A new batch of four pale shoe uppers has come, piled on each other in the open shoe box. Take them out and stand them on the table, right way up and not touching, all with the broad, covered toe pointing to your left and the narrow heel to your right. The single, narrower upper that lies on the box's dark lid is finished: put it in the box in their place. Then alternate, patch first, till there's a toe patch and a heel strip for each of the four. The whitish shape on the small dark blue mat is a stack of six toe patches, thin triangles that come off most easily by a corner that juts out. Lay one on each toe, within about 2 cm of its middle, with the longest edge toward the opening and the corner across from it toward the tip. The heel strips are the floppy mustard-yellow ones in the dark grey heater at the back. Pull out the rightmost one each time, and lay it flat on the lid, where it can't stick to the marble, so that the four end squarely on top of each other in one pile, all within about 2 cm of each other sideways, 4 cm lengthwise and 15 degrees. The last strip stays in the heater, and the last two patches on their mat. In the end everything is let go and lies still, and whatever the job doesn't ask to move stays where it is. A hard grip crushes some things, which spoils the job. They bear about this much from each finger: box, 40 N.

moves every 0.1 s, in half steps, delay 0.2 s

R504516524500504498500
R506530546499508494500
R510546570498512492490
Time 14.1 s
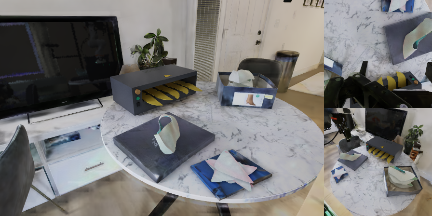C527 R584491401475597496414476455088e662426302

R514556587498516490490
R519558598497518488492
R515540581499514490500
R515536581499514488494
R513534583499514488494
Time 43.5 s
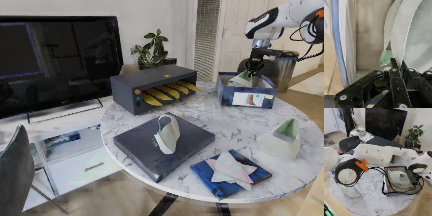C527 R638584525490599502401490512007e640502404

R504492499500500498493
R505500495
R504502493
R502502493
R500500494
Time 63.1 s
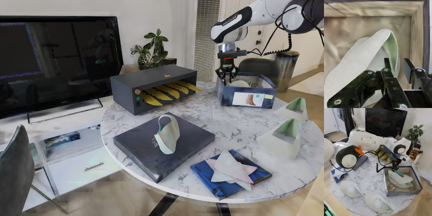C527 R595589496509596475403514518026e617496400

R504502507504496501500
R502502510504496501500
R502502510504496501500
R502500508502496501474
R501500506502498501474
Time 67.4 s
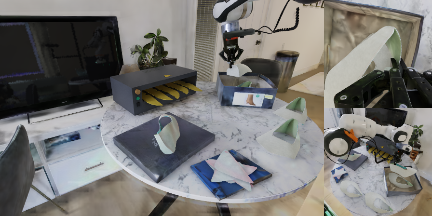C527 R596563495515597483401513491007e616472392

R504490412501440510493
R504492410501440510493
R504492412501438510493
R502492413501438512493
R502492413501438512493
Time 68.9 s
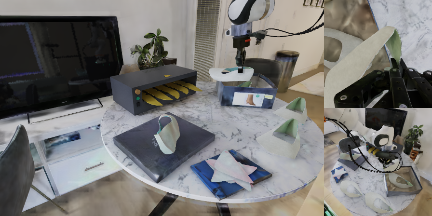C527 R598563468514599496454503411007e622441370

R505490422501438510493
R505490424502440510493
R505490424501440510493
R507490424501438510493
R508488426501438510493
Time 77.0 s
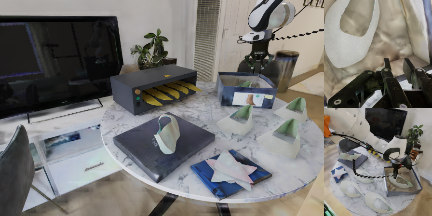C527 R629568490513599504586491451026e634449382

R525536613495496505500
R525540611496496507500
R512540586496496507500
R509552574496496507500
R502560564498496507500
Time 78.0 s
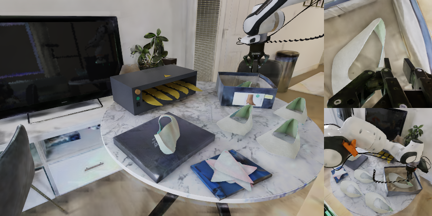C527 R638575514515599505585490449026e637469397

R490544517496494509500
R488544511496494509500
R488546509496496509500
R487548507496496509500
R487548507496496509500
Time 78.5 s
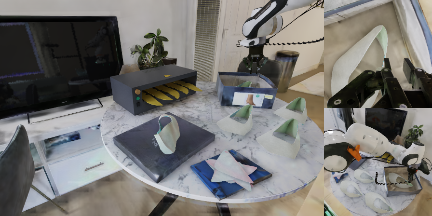C527 R639578515515599505585490449026e637474399

R488542509496496509500
R488536509498496509500
R488532509498496509500
R489530507498496509500
R489528507498496509500
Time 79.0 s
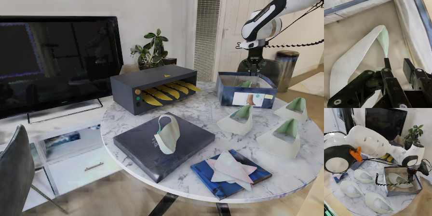C527 R639580516515599505585489449026e637476399

R489528507498496509500
R491526506498496507500
R496520507499496504500
R499510504
hold
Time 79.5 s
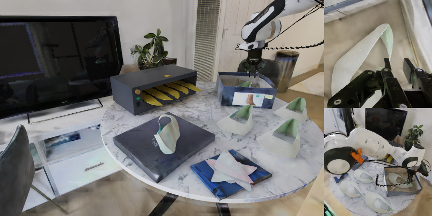C527 R638584516512599504586492450026e637478400

R500496500
R500494500
R500494498
R499496496
R500498494
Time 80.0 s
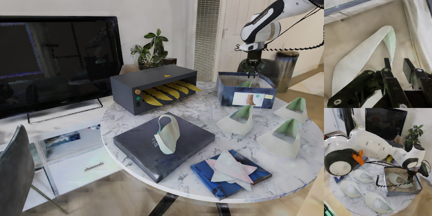C527 R638584517511599505587493451026e637480401

R500498494
R500498494
R500498494
R500498494
R500498494
R500498494
R500498494
R500498494
R501498496
R499498496
R500496498
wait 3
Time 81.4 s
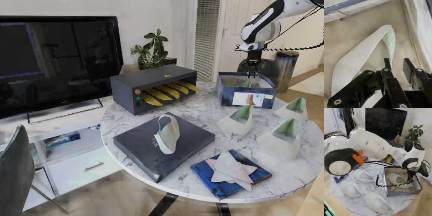C527 R638584516511599504587492451026e637479400

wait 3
R502522500501504498500
R501540498505508497500
R504566501505508497500
R506584509508506498500
R508576514508504498500
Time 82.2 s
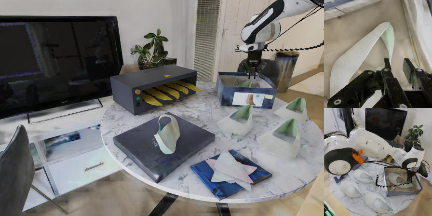C527 R638587515512599503586491450026e637480401

R509564520508504498500
R506546523508504498500
R503530526508504498500
R501520529510502499500
R502516531510502499500
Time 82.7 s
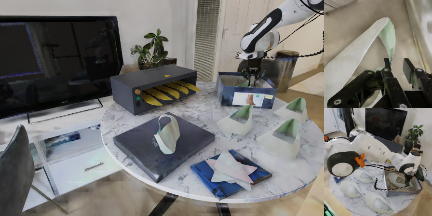C527 R639596513512599503585491449026e637483401

R501516529510502499500
R503516526508502498500
R502516524508502498500
R502516524508502498500
R500516525508502498474
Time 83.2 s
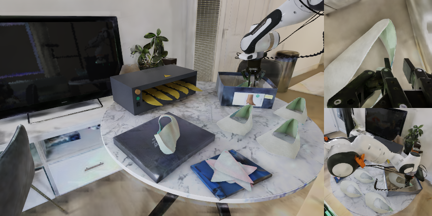C527 R639596513512599503585491449026e637484402

R502514522506502499474
R503512518504500499476
R503506514503500497486
R502502510502500500494
R501502504500500500495
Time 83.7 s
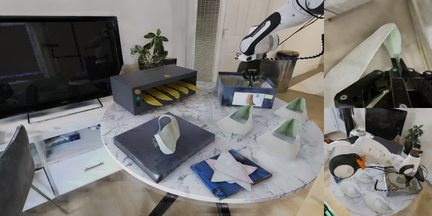C527 R639598516513599506585492448006e637486402

R500502500500500500495
hold
hold
hold
hold
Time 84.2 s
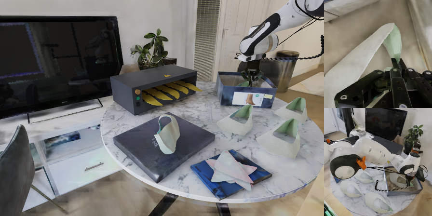C527 R639598517513599507585492448005e637485402

R501474496
R501448496
R501406496
R500368494
R499338488
R498326478494500501495
R499332471492500502495
R497346466492498502495
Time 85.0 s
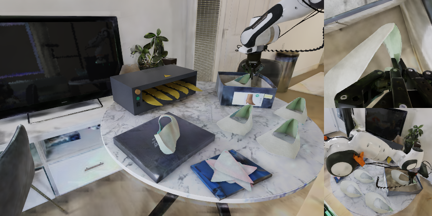C527 R639581521514599510585493447005e637480400

R497394464492498502495
R497438464492496502495
R497474464492496502495
R495490466490496502495
R496492468492496502495
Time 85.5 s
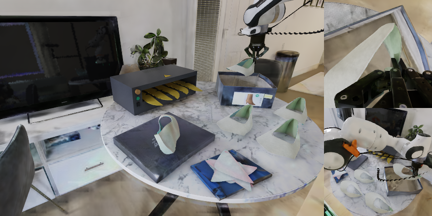C527 R640562521514598510584493446005e637471397

R494486470493496504495
R494484475495496503495
R497482480497496503495
R499486488
R500494494
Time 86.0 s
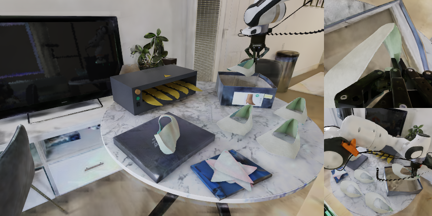C527 R639562518513599507584492447005e637469396

hold
R500506502
R499508504
R498504507
R498502509
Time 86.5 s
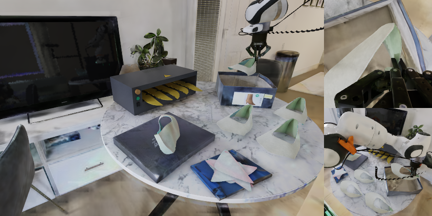C527 R639561516513599506585492448005e638466395

R498502509
R498502509
R498502509
R498502509
R498502509
R498502509
R498502509
R498504507
R500504506
R499504504
hold
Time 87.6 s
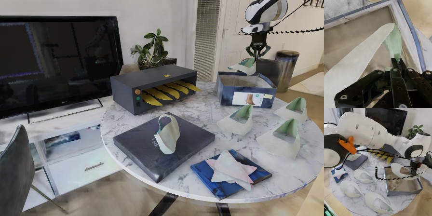C527 R639561516513599507585492448005e638467395

hold
hold
hold
hold
hold
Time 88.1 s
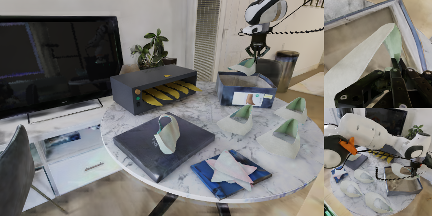C527 R639561517513599507585493448005e637467395

hold
R480500480
R459500463498498499495
R438500444
R423496427
R420490413497498497495
R446486425
R453484421
R454484419
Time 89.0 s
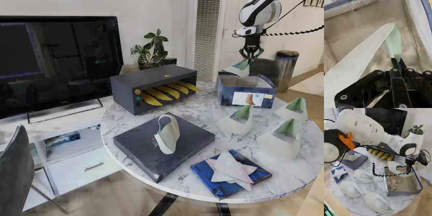C527 R624563510511599506586493450005e633462392

R446488413500500494495
R460488426500498494495
R457488422500498492495
R455488421500498492495
R447488416500498492495
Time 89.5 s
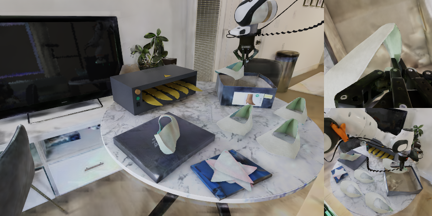C527 R614563501511599506587493451005e629456387

R463488429500498492495
R461486428502498491495
R458486426502498491495
R450488420502498491495
R464488433502498493495
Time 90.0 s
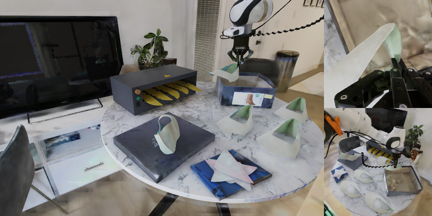C527 R603563492512599505588492452005e626451383

R461486429502498493495
R461486428502498493495
R453486421502498491495
R467488434502498491495
R462488433502498491495
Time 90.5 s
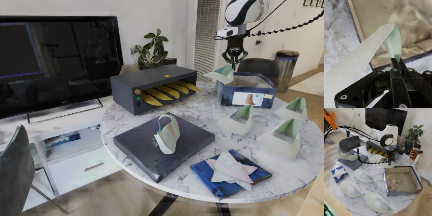C527 R592563482512599504588491454005e623447379

R462488431504498493495
R454488425504496493495
R468488438504498493495
R465494435504496493495
R464500433504498493495
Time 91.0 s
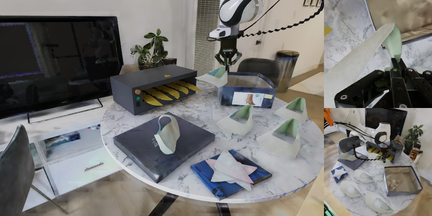C527 R580563472513599503589490456005e620445374

R457506429504496493495
R463532435504496491495
R474552447504496493495
R485570458504498493495
R500588475504498493495
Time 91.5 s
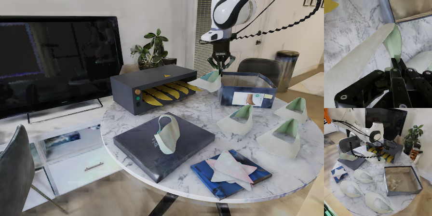C527 R570568462514599503590489457005e617445373

R507598486504500493495
R511600493505500495495
R510574498505500495495
R510564499505498495495
R511552503505498495495
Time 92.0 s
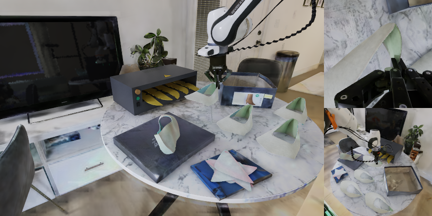C527 R569584459514599503590488457005e614449376

R510544506505498495495
R510540506505500495495
R510536508505500495495
R508530508505500495495
R508524508507498494495
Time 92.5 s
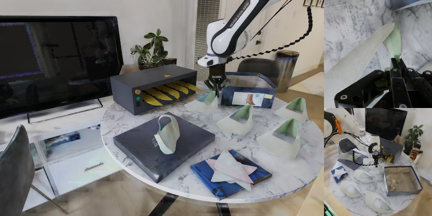C527 R569592459514599502590488457005e612454380

R508522508507498494495
R508520508507498494495
R508518506505498495495
R508516506505498495495
R508512506505498495495
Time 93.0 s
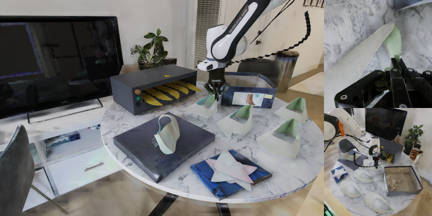C527 R569597459514599503590489457005e611457382

R508508506505498495495
R508504506505498495495
R510502506507498494495
R510500506507498494495
R509500504505498495495
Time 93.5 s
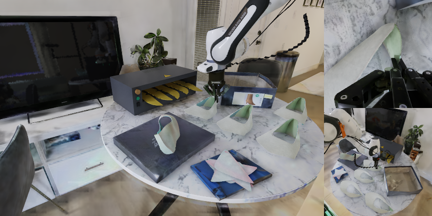C527 R569598459514599503590489457005e611458382

R506502500505500495521
R504500499503500495521
R503500497501500498521
R501500498500500500512
R503500497
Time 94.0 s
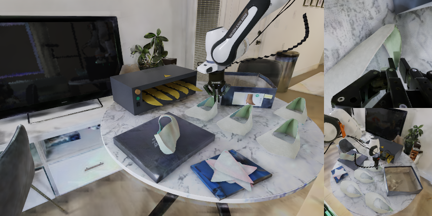C527 R570598460516599505590487458025e611458382

R503500497
R503500497
hold
hold
hold
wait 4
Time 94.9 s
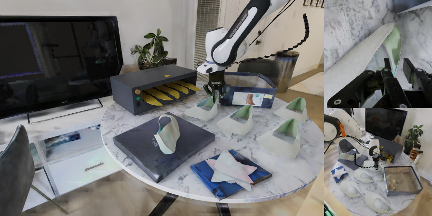C527 R570599460516599505590487457026e610458382

R498498499
R497498497
R497498497
R497498497
R497498497
R497498497
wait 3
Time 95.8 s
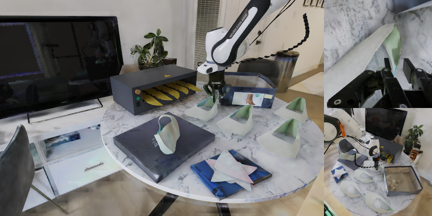C527 R570598460516599505590488457026e611457382

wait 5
R500470500
R500442500
R499416496500508500500
R499402490499516502500
R495404479500530506500
R491414471498542509500
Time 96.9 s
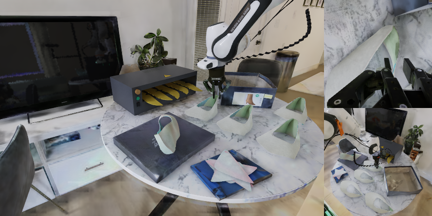C527 R569590461515599506589490456026e612453379

R483430459501550510500
R475442451501554510500
R467456443502558510500
R459466438503558512500
R452478436505558511500
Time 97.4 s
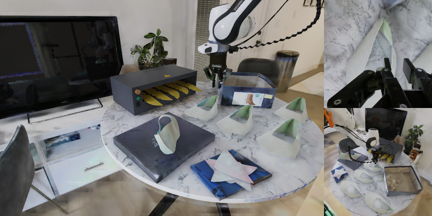C527 R565576456508600505574497433026e615445372

R449486437507558513500
R447494439509558512500
R448498441511558510500
R451498445513558509500
R451498447515558509500
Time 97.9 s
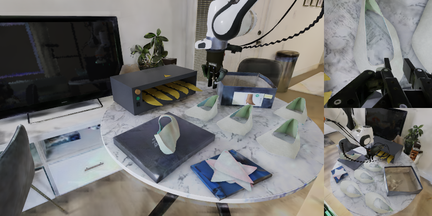C527 R555574444503600506547504412026e614440365

R452496448514558507500
R454496450516558506500
R455494454517556504500
R456494456519556503500
R456494458519556501500
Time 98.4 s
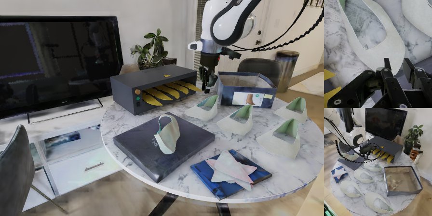C527 R545574432501599512513512402026e610438359

R454494458519556501500
R452496459521556501500
R453496461520556499500
R453496461520556497500
R455496460519556495500
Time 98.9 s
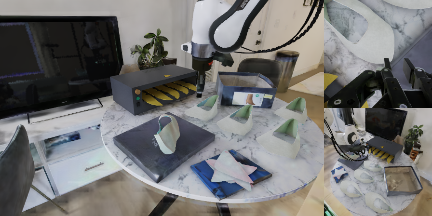C527 R535574422504598520479520404026e605437352

R454496464521556493500
R449496470522556490500
R445500473522556488500
R442504476522556488500
R439506479523556486500
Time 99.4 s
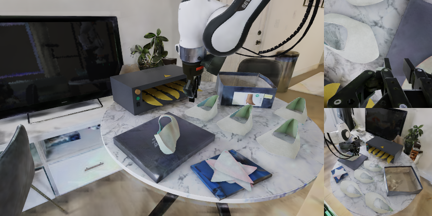C527 R527573408514596524446528421026e599439345

R439506479523556486500
R436506477523556486500
R433508474521556484500
R432508468519558485500
R429508465519558485500
